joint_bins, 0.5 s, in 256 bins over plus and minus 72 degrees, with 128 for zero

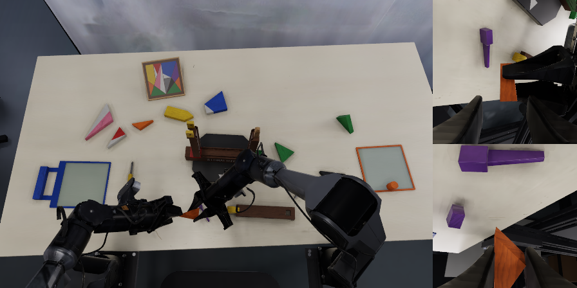R joints 46 110 -56 68 53 54, 136 65 90, -38 64 -67, -87 -50 1, 23. L joints -6 59 -17 -58 53 4, 127 123 132, 13 -67 -73, 34 -66 67, 34. Camera 7 6 907, 37 0 -93, -3 -100 -1

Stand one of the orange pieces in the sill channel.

128 128 128 128 128 128 0 128 128 128 128 128 128 86
